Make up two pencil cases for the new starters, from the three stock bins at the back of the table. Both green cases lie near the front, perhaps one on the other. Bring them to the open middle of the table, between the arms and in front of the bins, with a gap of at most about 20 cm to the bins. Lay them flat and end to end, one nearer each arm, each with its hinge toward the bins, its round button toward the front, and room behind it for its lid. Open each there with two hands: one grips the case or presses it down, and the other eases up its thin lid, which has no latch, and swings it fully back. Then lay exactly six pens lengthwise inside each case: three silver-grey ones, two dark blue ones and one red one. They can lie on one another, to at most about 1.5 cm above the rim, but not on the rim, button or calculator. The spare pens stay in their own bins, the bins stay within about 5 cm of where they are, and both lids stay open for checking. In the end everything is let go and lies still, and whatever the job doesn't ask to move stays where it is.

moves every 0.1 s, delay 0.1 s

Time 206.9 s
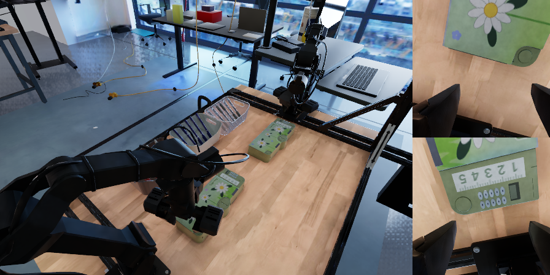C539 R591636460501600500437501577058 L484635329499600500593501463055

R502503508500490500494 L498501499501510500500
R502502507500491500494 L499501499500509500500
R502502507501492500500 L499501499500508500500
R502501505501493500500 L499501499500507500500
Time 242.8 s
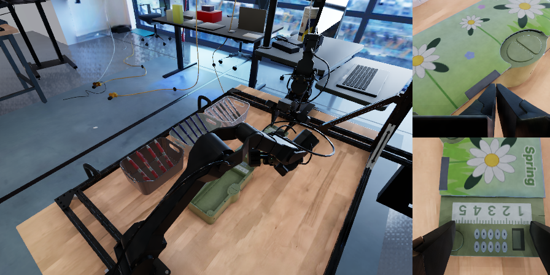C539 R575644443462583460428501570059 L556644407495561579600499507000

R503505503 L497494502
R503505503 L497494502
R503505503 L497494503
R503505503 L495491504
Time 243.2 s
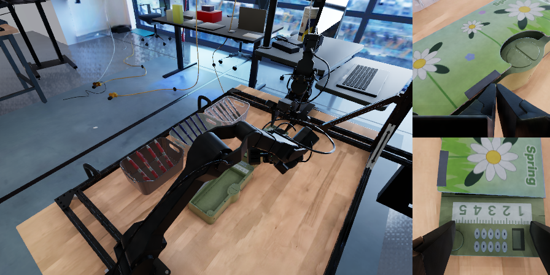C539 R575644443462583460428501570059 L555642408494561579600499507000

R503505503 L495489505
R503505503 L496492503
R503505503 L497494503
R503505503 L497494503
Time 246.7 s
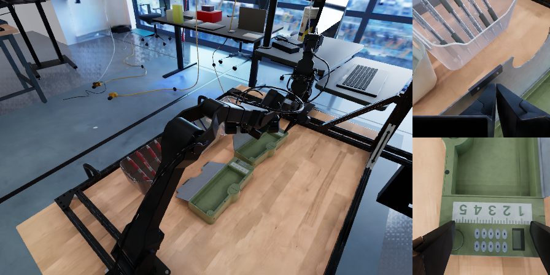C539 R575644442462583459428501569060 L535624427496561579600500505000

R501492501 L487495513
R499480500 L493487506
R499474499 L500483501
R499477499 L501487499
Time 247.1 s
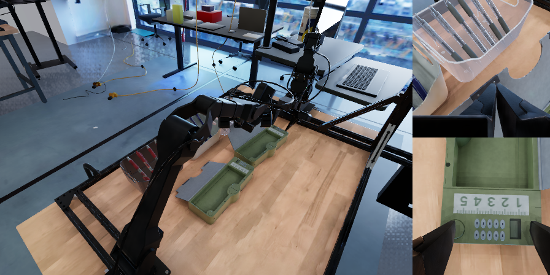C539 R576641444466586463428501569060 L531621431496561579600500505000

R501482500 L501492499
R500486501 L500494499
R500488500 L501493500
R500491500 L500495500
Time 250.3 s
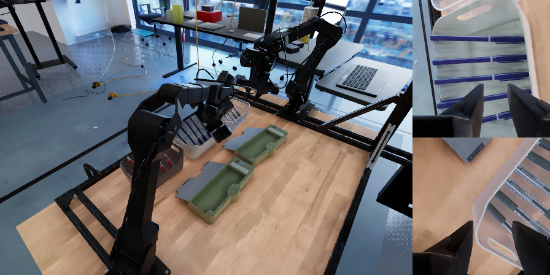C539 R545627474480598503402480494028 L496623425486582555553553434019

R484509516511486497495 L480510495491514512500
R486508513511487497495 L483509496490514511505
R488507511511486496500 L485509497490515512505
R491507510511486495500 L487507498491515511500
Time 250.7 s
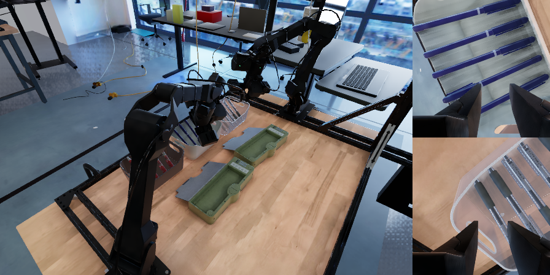C539 R539630479483598513404486476022 L490626423483586548532551420022

R492506509511487495500 L489507497491515511500
R493505507511487495500 L490507498490515510500
R494504506511487494500 L491506498490515510500
R495504505510487494500 L492505498490516510500
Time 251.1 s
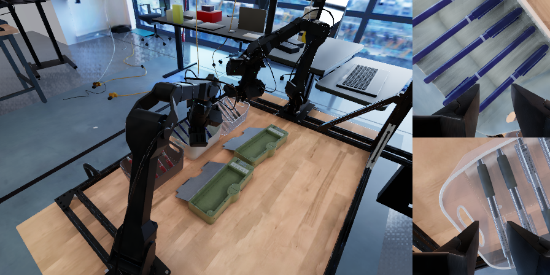C539 R536632482486596524410498457021 L485629422480589540507542410024

R496503504510486494500 L493505498490516509500
R497503503509489494500 L494504498490516509500
R497502503507491495500 L494504498489515508500
R498501502504495498500 L497503499493509505500
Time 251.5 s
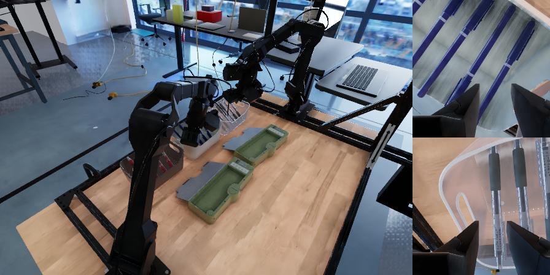C539 R535634484489594533419512442021 L483631422477592532482528406024

R499501501 L498503500494510505500
R499502501 L497503500492513506500
R498502502 L497502499489516507500
R498502502 L496503499489516507500
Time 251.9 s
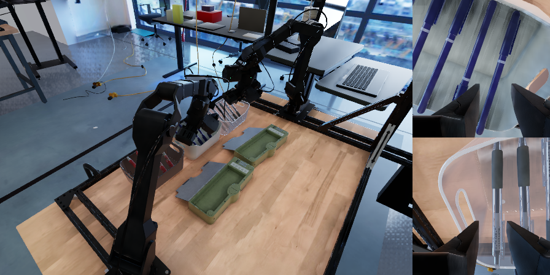C539 R534634484489593535421514440021 L482632421475593525464515408024

R499501501 L497503499490514506500
L498502499492511505500
L498501499496506502500
L499500500
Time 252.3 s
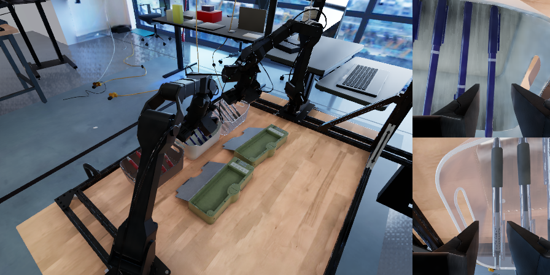C539 R534634485489593535421514440021 L481633421472594518448501415024

hold
hold
hold
hold
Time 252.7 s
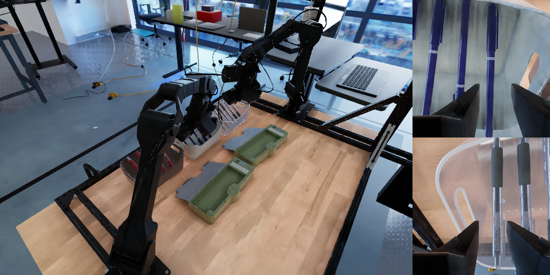C539 R534634485489593535421514440021 L480632421472594518448501415024

hold
R497505499500499500500 L495510505500503500500
R494511496500497499500 L489520510500506501500
R494514500 L487524510500505501500
R496515505 L491521506
R496515507 L495513503
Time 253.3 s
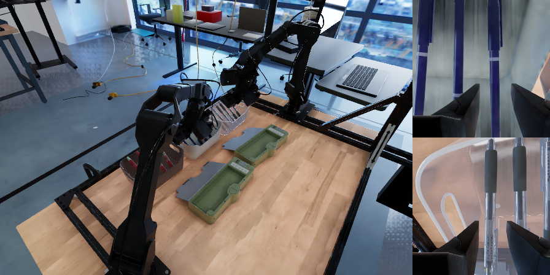C539 R532639484489593535423514438021 L477639424473594520443501418024

R496514507 L497507502
R497510505 L498503501500500500476
R498507503 L499503500500500500476
R499504501500500500479 L500501500500500500488
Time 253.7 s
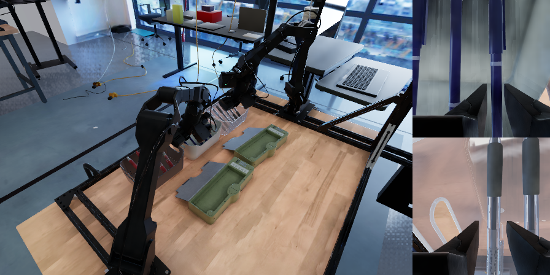C539 R531644487489593535423514438021 L476642425473594520443501418008

R500502500500500500479 L500500500499500500493
R500500500500500500491 L498487499499500500493
R500499500500500500491 L496474498500500500493
R500487502500500500491 L496460495502494497493
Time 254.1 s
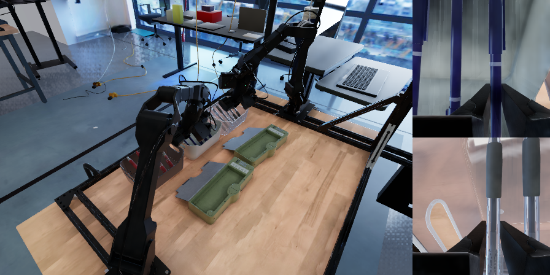C539 R531644487489593535423514438010 L476639425473594519443500418008

R500474504 L498451493503489494493
R501464502498504502491 L502463488504488493493
R502463500496507503491 L507479483503490493493
R502464498495508504491 L509491481502492494493
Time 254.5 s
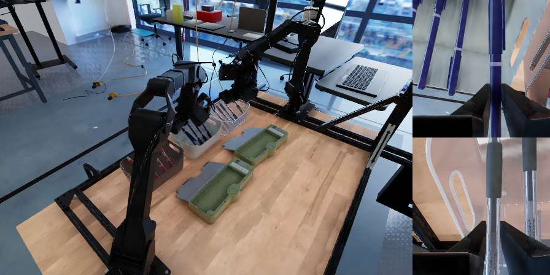C539 R531634488489593534421513440010 L475623421477595520454507411008

R504472487493511504491 L511495479502489494493
R508479476492513505491 L513498476502487493493
R509489471492514505491 L515502475502486492493
R508496471492513504491 L515503475503487492493
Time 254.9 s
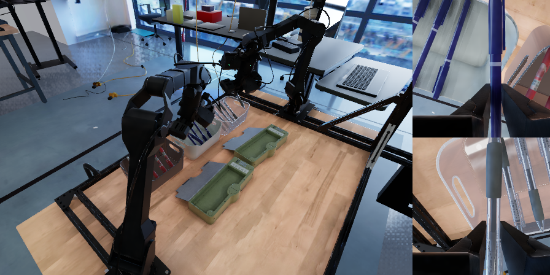C539 R533623480488596527411501455010 L481621411483596520472514405008

R507501471492513503491 L515505475502487492493
R508502471491514504491 L515505475502486492493
R508502471491514504491 L514506475502486492493
R508503472492514503491 L514506475502486492493
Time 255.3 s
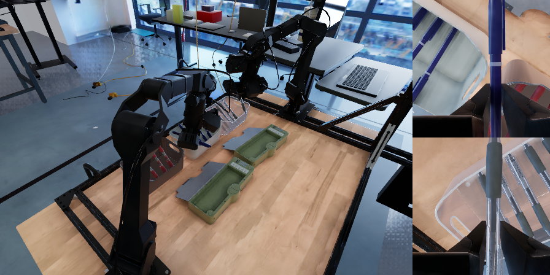C539 R537624469487597519404493473010 L486623401488597521493520402008

R508504472492514502491 L513508475501486492493
R507505471492514502491 L514509475501486492493
R508507471492514502491 L514510477501486492493
R508508472492514502491 L514510477500486492493
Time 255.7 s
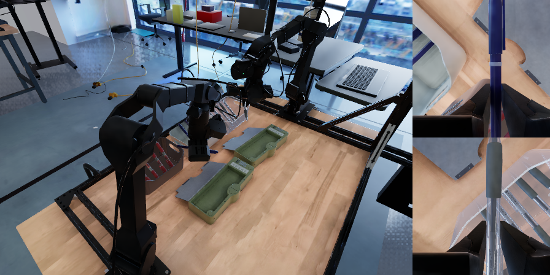C539 R539625459487598513401488490010 L491625392494598521511522403008

R508509472491514502491 L514510476500486492493
R507509472491514501491 L514511476500486492493
R507509472492514501491 L513510479500486492493
R507509473492514501491 L511509481500486492493
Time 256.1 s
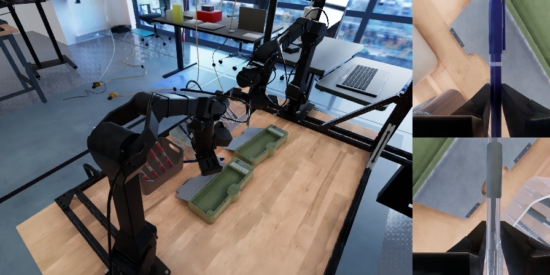C539 R542629448486599505402485511010 L497629383500598521532520407008

R507508474492514500491 L509507484500486492493
R506508476492515500491 L509507485499486492493
R506507479492514500491 L508505488499486492493
R505506481491514500491 L506505489499486492493
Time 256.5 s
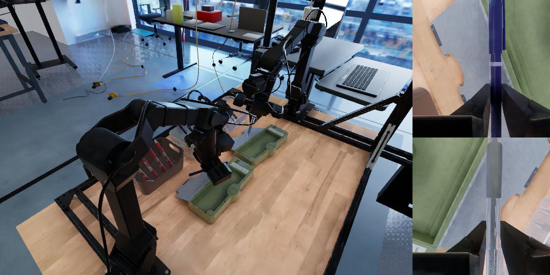C539 R545632438485599498406486532010 L500632377506598521552515416008

R504505484491514499491 L505504491498487492493
R504505486492514498491 L504504492498486492493
R503504488492514499491 L504503493498486492493
R503503489492514499491 L504503494498486492493
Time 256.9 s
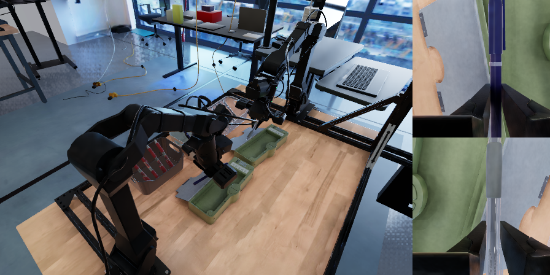C539 R547635432484598491415491551010 L502634373512597521568508427008

R502502491492514498491 L503502495498490494493
R501501492492514498491 L502502497499493496493
R502502496495509499491 L500501498499497498493
R501501496496505499491 L501501498
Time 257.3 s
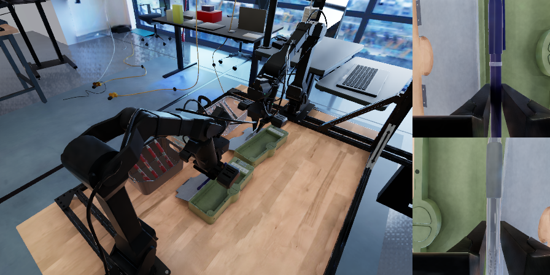C539 R548636429483597484426498567010 L503635371516596522577501437008

R501501495497504499491 L501501497
R501500495498503500491 L501501497
R501501496 L501502497
R501502497
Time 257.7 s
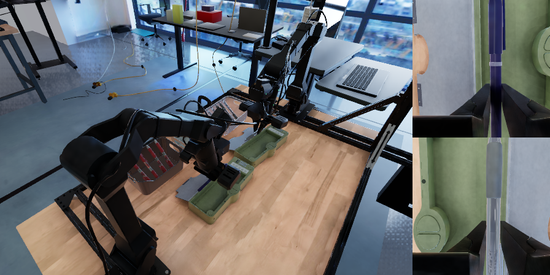C539 R549636427483597482429501571010 L504635370517596521577500437008

R501502497
R500501498
hold
hold
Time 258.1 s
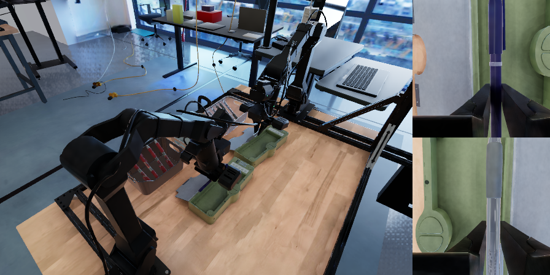C539 R549637426483597482429501570010 L504635370517596521577500437008

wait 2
R500510500500501500491 L501511501
R502520500 L501521502
R501524501 L501524501
R500522500 L501521500
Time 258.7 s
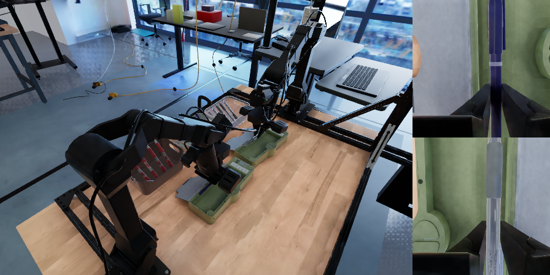C539 R549642426483597482429501571010 L504640370517596521577500437008

R500514500500501500514 L500514500500499500514
R500508500500501500508 L500508500500499500508
R500503500500500500505 L500503500500500500505
R500501500
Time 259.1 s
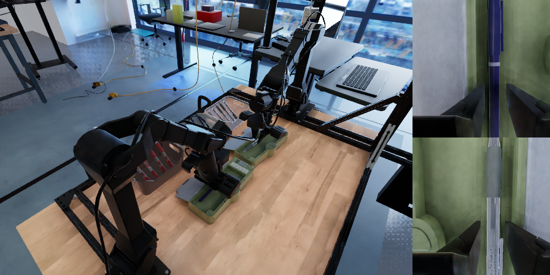C539 R549647426483597482430501571018 L504645370517596521578500437016

R501491501 L499492499
R502483502 L498483498
R502472503 L498471498
R502465503 L498464498
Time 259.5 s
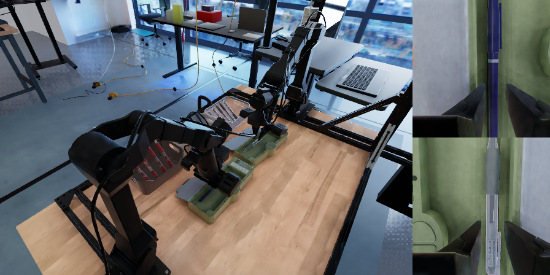C539 R550641426483597482430501571018 L504639370517596521578500437015

R495465518503493502500 L493466514502506504500
R489470533508486503500 L489470531503513507500
R488479533509483504500 L488474536503515508500
R491485524508484503500 L489478531503515508500
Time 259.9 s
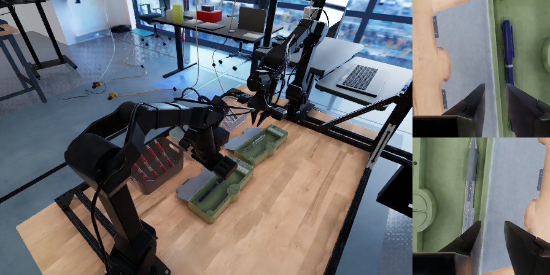C539 R547630434483597485422495562018 L501628377514597522570506429015

R494491515506489502500 L492485522502510506500
R493492517507487503500 L493489521502511506500
R491492523508484503500 L493490524502514508500
R489493527509482503500 L491492527502517509504
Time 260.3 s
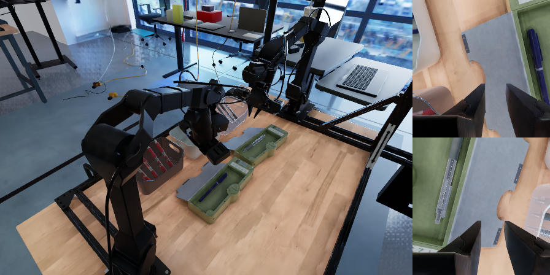C539 R544625442482598491412488545018 L498622387509597522557513419015

R490496528510481503500 L490495527502517509500
R489500528510481502504 L490500527501516509500
R489503528510482502500 L491502528501516509500
R490506527510482501500 L490505527501516510500
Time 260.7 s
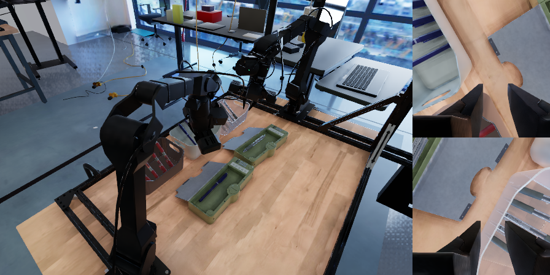C539 R539624454481598498403481515021 L494621400502597522531521407019

R490508527510482501500 L491505528501517509500
R489508527510482501500 L491507527500517509500
R490509526510481500500 L491507527500516509500
R491509523510482500500 L491508526500516509505
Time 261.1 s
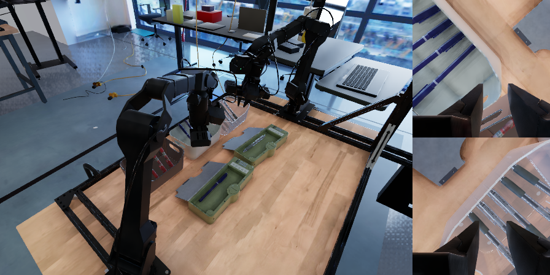C539 R535627464480598504402480491021 L491623409497597523509523403019

R492509520511482500500 L491508525500516509505
R493507517511482499500 L493507521499517509505
R495507515510482498500 L494506519499516510500
R496506512510482498500 L495506516499516510500
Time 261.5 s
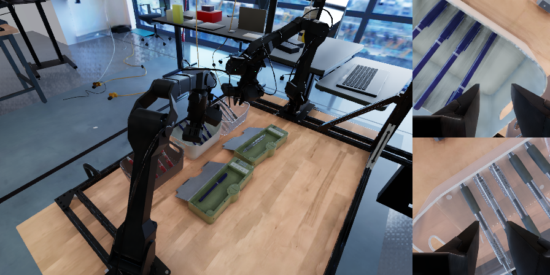C539 R532630472479597513409485460021 L487627419489597523480521404025

R496506510510482499500 L495506514498516509500
R497505509511482498500 L495505511498516509500
R497505508510482497500 L496505510498516509500
R498504507510483497500 L497505508497516510500
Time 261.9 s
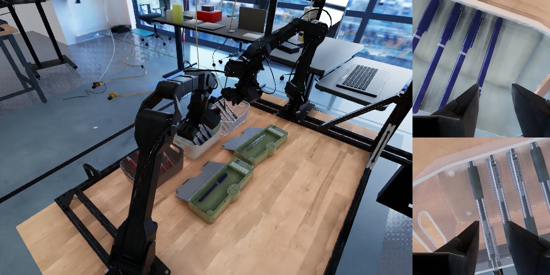C539 R530632475478595520422495437021 L486630424483596524458515411025

R498504505509484497500 L498504507497516509500
R499502503506490499500 L499502504498510506500
R499502503502496500500 L499502503498508505500
R499502503 L499502504498508505500
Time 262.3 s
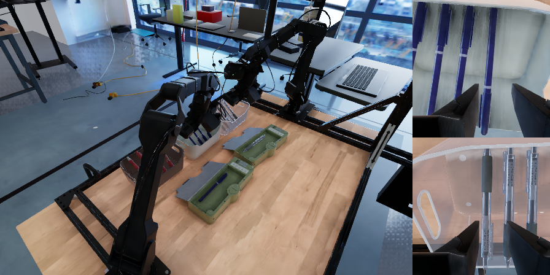C539 R529633477476594524433502426021 L485631426478595524443507418025

R499501503 L499502503499507504500
R499502502 L499502503500503502500
R500503503 L498502503
R500502502 L499502504
